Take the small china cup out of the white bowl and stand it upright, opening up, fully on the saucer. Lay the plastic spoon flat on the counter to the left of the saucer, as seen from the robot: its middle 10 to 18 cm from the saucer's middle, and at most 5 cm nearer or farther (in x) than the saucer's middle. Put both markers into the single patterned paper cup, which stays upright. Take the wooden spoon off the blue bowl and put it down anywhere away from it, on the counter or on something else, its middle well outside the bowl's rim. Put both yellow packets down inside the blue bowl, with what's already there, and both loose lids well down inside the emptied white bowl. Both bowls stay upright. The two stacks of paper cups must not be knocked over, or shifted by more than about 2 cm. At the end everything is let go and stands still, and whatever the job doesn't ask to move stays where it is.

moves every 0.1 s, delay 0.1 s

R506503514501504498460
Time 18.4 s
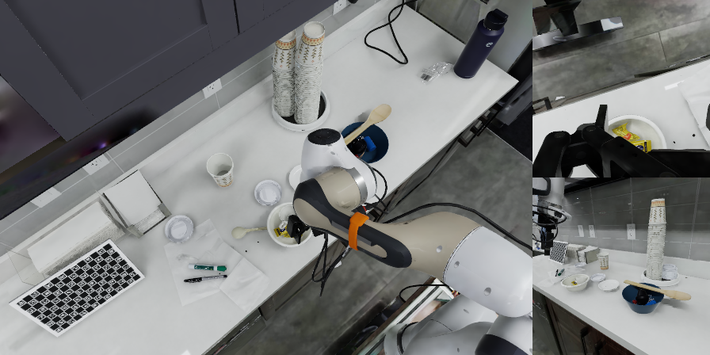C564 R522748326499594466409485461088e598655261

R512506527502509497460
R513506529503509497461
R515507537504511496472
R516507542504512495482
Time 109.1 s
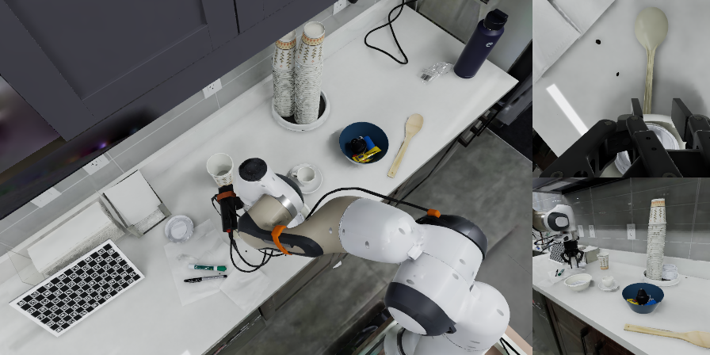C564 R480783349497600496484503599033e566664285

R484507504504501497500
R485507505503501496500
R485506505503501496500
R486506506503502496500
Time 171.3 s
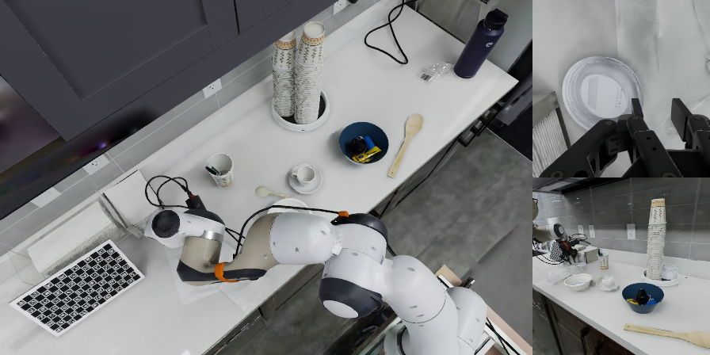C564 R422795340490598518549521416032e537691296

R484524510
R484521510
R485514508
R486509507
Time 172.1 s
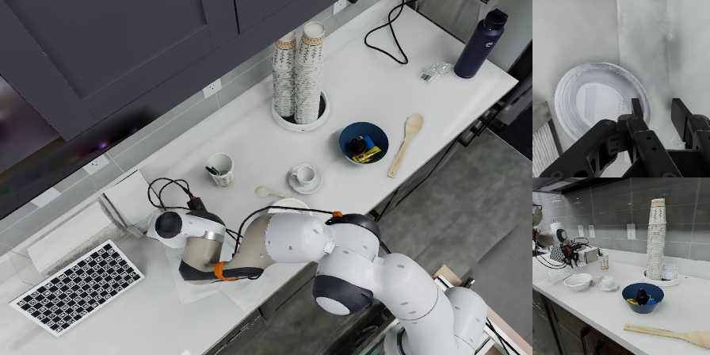C564 R421802342489598518549521416030e534695297

R492504503501501501472
R495502502501501500482
R498500501501501500492
R501501499500501500494
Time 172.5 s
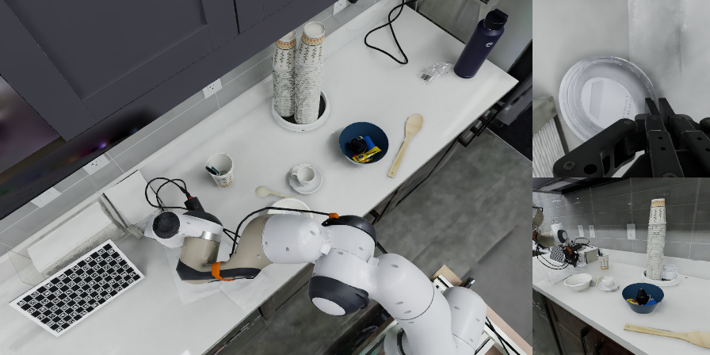C564 R418803343488597519549523416006e533698298

R502501499500501499494
R503500499500501499495
R503500499
R503500499
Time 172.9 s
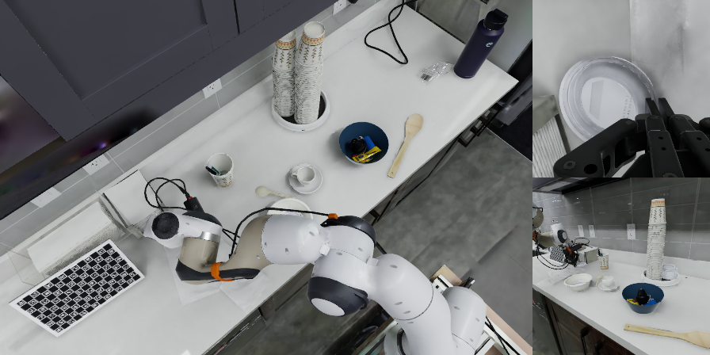C564 R417803343488597520549523416006e532698297

R503500499
R503500499
R504489499
R505477499499501499495
R519465499499505499495
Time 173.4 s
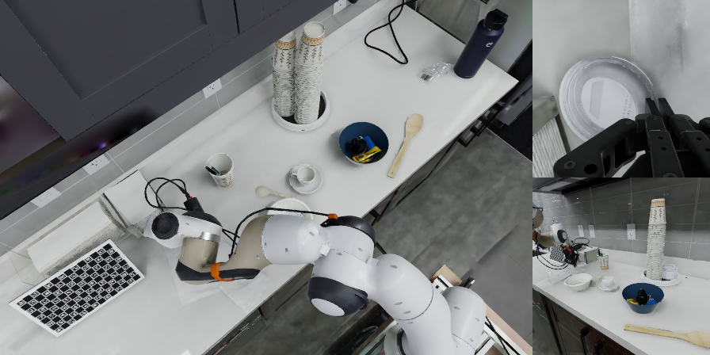C564 R418803343489597520548523416006e533698297

R532454499499509500495
R545454497498511500495
R555459495498512500495
R561466493497511499495
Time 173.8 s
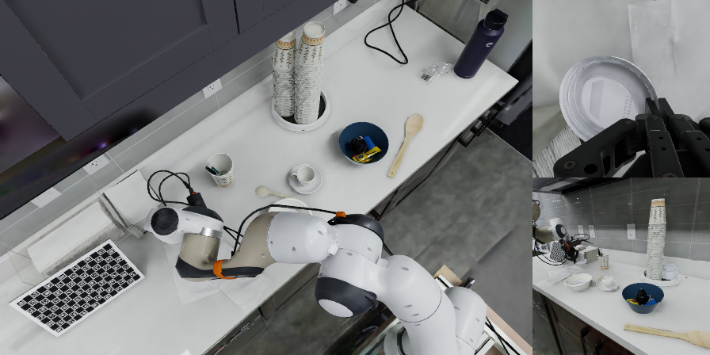C564 R422793345490597522541524412006e536691296

R553475491497509500495
R552478490497509500495
R553480489497509501495
R555479490497510501495
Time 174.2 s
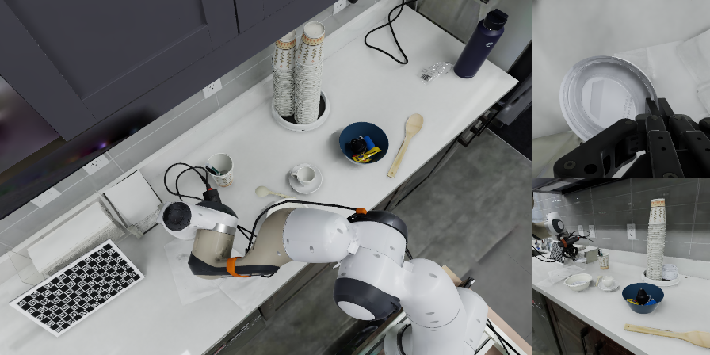C564 R435786345494597522533523408006e545681294

R547481490497508502495
R548481491497508503495
R549482490498509503495
R553482491498510503495
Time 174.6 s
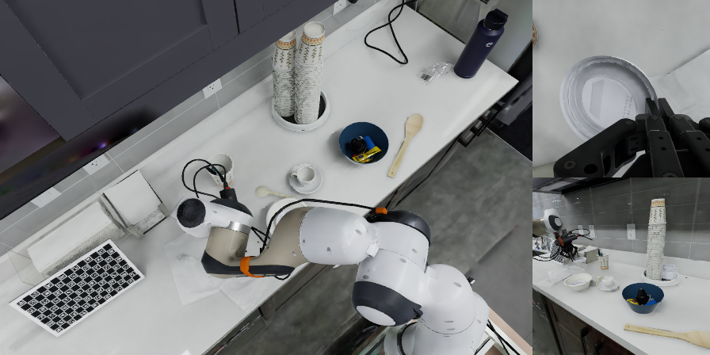C564 R448782345498598522524522406006e552673291

R545484491498508504495
R546485490498508504495
R548486491499509504495
R552487491499510504495
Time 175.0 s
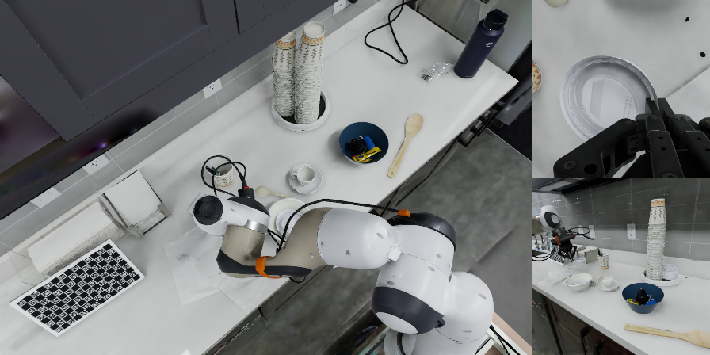C564 R460779346500598522516522404006e560667287

R544488491499508504495
R546489491499508504495
R547490491499509504495
R551492492499510504495
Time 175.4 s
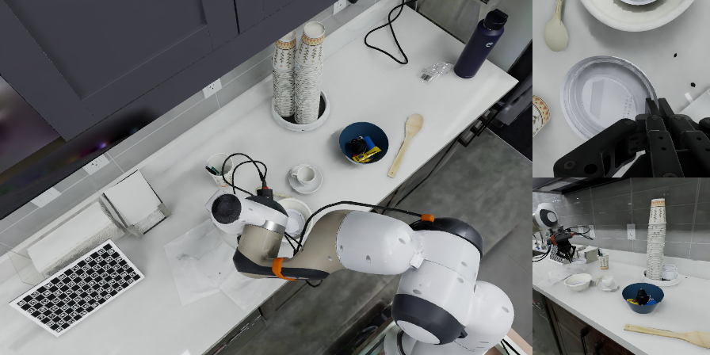C564 R472777346502597522507522403006e567663283

R543493492499508504495
R544496492499508504495
R544499492499508504495
R544501493500508505495
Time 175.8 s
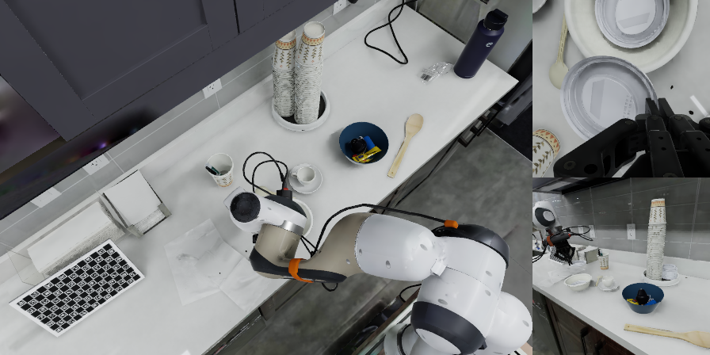C564 R485776346505597522498522403006e574659279

R540502493500508505495
R529500492500505504495
R524500493500504504495
R519501494500504504495
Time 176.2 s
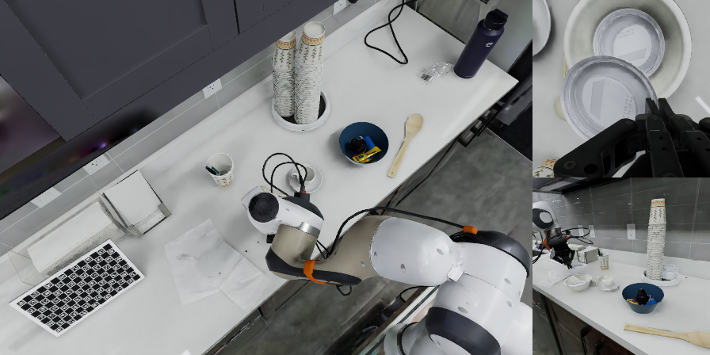C564 R496778346506597522490522403006e579658276

R518502495500503504495
R516502496500503504495
R514501496501502504495
R513500496501502504495
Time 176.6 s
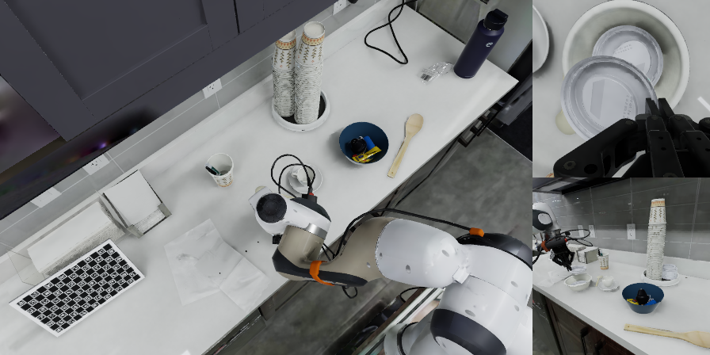C564 R500780346506597521487522403006e581657274

R512500496501502503495
R512499497501502503495
R511499497501501503495
R508498498501501503495
